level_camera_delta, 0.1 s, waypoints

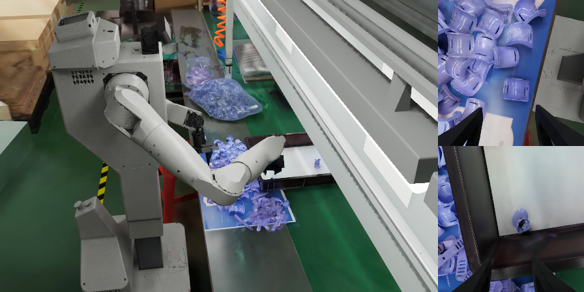R 230 1193 1531, -1 95 31, 100 1 -1, 39. L -76 1224 1636, 14 92 -35, -94 1 -35, 49. Camera 1304, 0 56 83, 100 0 0

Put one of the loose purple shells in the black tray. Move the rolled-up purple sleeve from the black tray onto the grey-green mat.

R510496518495491498501 L495504488501506502501
